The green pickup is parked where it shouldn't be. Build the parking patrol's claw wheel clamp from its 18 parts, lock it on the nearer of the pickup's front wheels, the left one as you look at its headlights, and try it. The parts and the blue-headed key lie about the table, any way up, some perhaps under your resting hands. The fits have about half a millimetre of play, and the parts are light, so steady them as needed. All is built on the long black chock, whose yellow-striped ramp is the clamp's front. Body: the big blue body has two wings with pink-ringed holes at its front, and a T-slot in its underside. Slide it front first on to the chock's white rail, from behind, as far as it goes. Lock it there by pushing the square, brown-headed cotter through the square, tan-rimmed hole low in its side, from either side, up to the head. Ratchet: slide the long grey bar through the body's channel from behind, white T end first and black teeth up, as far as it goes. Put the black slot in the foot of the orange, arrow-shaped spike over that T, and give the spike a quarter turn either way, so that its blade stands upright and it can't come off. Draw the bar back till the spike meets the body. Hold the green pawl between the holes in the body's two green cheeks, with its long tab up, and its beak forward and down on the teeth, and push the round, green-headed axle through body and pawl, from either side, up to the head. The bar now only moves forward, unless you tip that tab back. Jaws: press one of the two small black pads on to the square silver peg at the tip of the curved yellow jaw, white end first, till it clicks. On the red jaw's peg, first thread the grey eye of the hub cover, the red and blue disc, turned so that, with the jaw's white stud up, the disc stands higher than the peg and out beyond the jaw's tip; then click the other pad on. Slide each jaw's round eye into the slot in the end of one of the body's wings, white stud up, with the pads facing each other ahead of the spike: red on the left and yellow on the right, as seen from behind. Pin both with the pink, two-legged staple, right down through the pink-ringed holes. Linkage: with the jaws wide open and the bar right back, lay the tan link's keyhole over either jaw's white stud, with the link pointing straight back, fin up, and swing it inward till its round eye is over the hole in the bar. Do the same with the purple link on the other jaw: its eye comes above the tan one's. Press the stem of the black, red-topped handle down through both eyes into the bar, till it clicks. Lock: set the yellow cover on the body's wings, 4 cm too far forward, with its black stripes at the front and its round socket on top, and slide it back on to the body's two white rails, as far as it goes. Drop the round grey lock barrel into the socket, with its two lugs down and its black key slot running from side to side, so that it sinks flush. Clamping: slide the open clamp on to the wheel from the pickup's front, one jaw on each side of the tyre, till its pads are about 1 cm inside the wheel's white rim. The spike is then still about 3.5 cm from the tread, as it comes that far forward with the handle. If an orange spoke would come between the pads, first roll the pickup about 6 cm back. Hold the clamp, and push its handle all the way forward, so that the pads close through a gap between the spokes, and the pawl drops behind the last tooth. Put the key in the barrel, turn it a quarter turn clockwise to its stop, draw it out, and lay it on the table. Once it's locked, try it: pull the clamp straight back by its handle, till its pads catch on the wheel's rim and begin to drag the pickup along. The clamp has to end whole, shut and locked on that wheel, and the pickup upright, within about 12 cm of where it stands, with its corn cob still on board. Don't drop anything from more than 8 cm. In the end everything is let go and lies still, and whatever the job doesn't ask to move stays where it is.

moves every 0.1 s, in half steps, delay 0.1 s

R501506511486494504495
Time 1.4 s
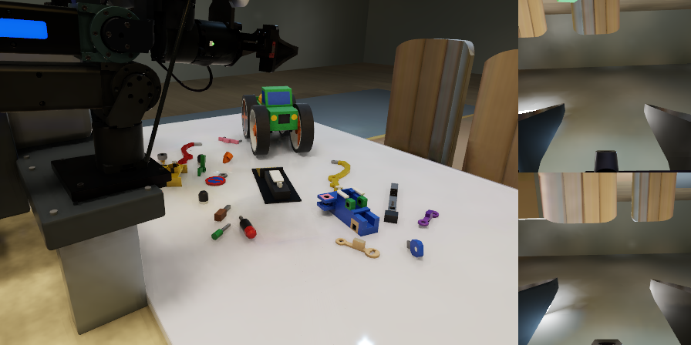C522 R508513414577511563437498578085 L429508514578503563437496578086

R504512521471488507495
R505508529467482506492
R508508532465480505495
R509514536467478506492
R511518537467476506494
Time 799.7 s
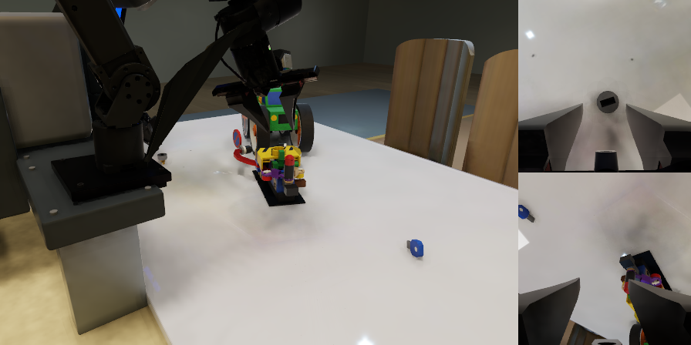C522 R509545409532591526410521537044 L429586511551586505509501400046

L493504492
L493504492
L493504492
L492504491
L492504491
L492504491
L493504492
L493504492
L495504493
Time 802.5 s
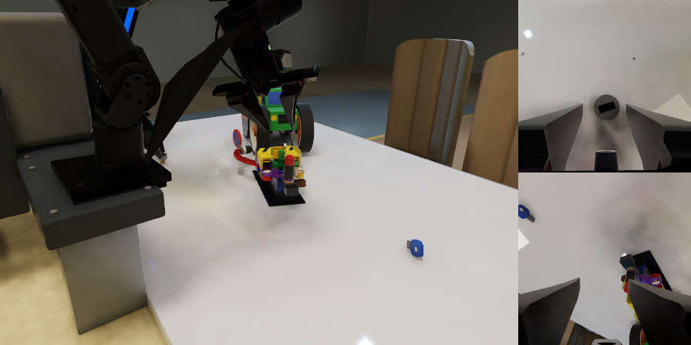C522 R509545409532591526410521537044 L431592510551586505509500400046

L501512496
L498508496
L495504496
L495502496497498503470
L494502495497498503470
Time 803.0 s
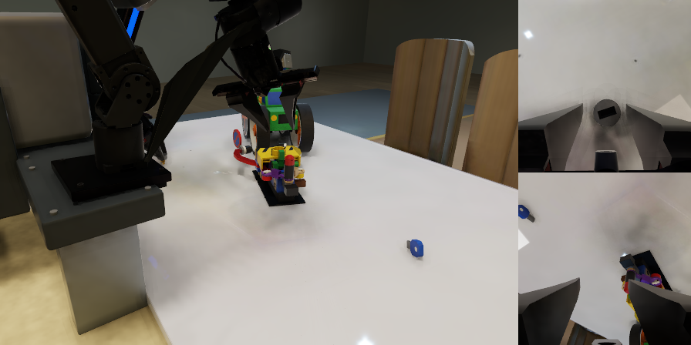C522 R509545409532591526410521537044 L432593511551586505509500400040

L494502495497498503483
L493504492497500503490
L493504492497500503490
L495502493499500502490
L494502495
L494502495
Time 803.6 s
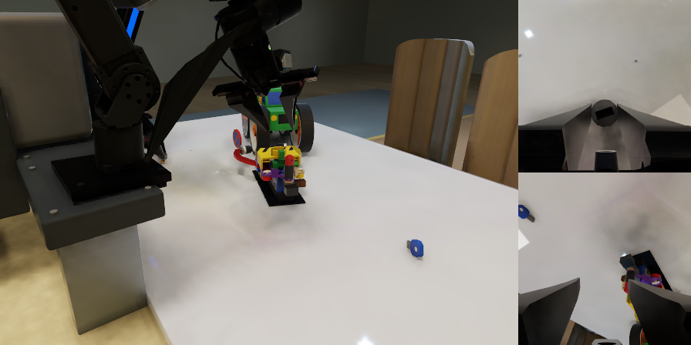C522 R509545409532591526410521537044 L432593511551586505510500400027

L494502495
L494502495
L497502495
L497502495
L497504495
L495504496
L495502496
L494502495
L493504492
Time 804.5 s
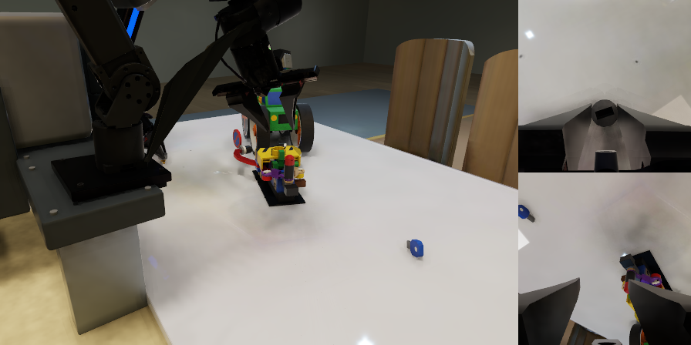C522 R509545409532591526410521537044 L432593511551586505510500400027

L493504492
L494502495
L498478496498500506490
L503454497497502507490
L508466491492504522490
L505492481485506537490
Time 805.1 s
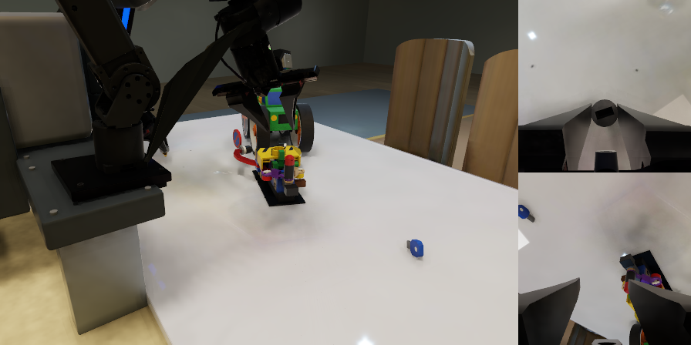C522 R509545409532591526410521537044 L434587512549587506509502400027

L500508474484506546490
L495514475482506547490
L496514476484506549490
L496512479485504547490
L493512477484504549490
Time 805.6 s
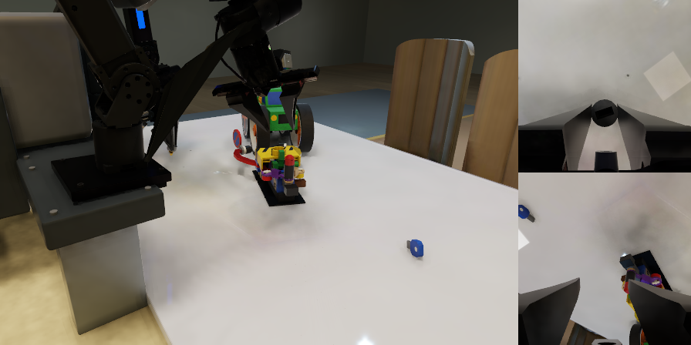C522 R509545409532591526410521537044 L439587510521598496502495400027

L492510478484504549490
L492508478484506549490
L492506478485506550490
L491506480485506550490
L491504480485506550490
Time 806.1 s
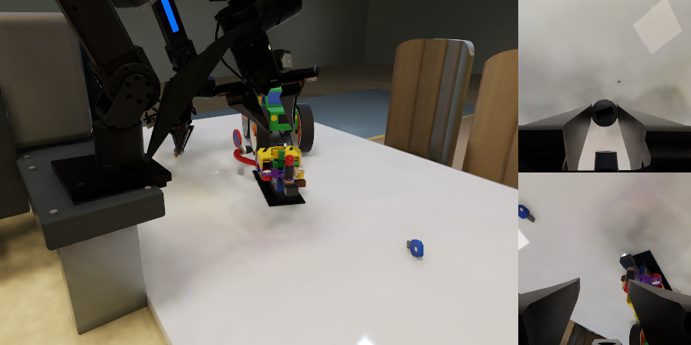C522 R509545409532591526410521537044 L444589508488598486499486401027

L485508480488504544490
L481510482488504537490
L481512485490502531490
L483506489494502523490
L480506489496500515490
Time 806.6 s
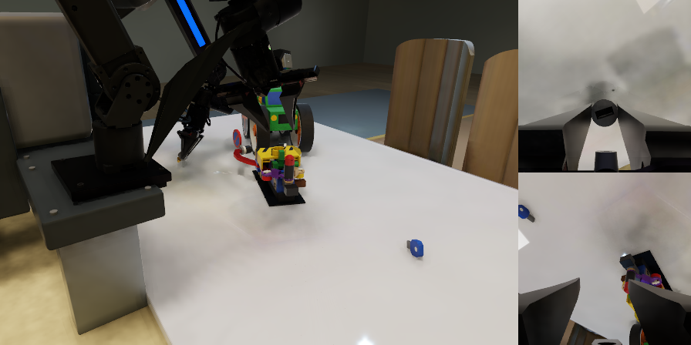C522 R509545409532591526410521537044 L446593506465592481499479402027

L481508492497500510490
L482512493498500509490
L485512496498500509490
L488508496499500507490
L488502496498500506490
